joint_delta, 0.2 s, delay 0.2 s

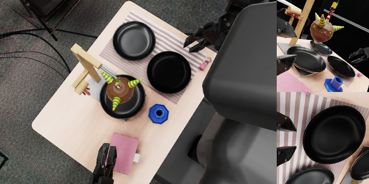R joints 124 -109 -43 -92 2 -9 -25, 212 -327 70, 41 45 -79, 86 9 50, 34. L joints -49 59 -126 -66 -34 -37 63, 238 240 162, 40 -88 -24, -54 -1 -84, 39. Camera 162 154 1058, 12 -17 -98, -83 -56 0

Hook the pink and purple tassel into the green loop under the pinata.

R524524538616357255657501 L500500500500500500500501
